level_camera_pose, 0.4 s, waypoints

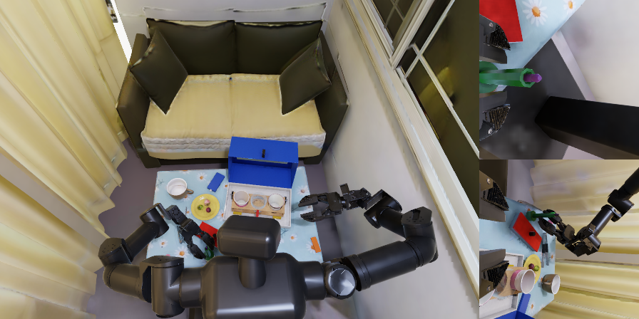R 271 1140 486, -94 32 -8, -9 -1 100, 36. L -135 1319 360, 60 58 -55, -67 0 -74, 36. Camera 1392, 1 84 55, 100 -1 0
R568785372406532492491499600036 L466830340560558445433500426036

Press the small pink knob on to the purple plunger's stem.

L465827341560558445433500426039
